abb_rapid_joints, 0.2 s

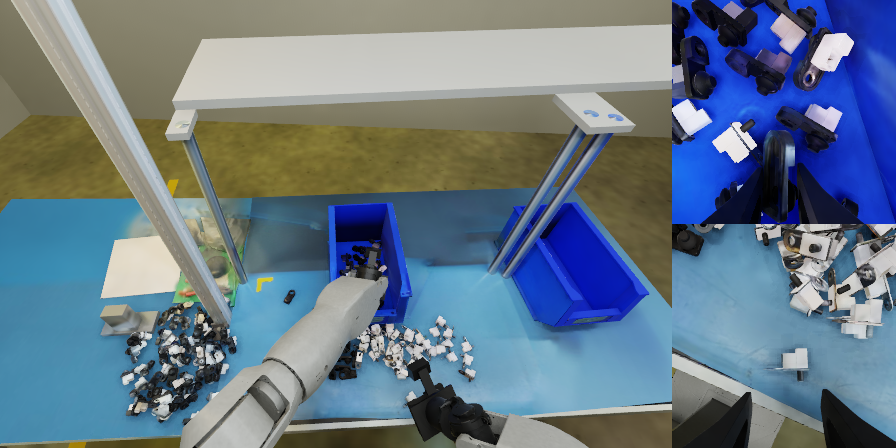R joints -3 -48 57 109 -60 -34 -35, 355 -128 78, 42 21 -88, 44 -90 0, 42. L joints 30 4 -46 -51 48 39 -26, 675 -35 47, 47 -10 -88, -22 -98 -1, 21. Torso joints -30. Base. Camera 158 61 909, 66 0 -75, 0 -100 0
T_ROB_R: MoveAbsJ [-3.2,-48.1,57.4,109.5,-60.3,-33.9,-34.6], vmax, fine, tool0;
T_ROB_R: g_MoveTo 42.4;
T_ROB_L: MoveAbsJ [29.9,3.5,-46.4,-50.7,48.0,39.4,-26.0], vmax, fine, tool0;
T_ROB_L: g_MoveTo 20.9;
Set_torso [-30.0];
Set_base [0.0,0.0,0.0];

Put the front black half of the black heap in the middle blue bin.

T_ROB_R: g_MoveTo 42.7;
T_ROB_L: MoveAbsJ [30.0,3.5,-46.4,-49.6,48.0,38.6,-25.9], vmax, fine, tool0;
T_ROB_L: g_MoveTo 9.1;
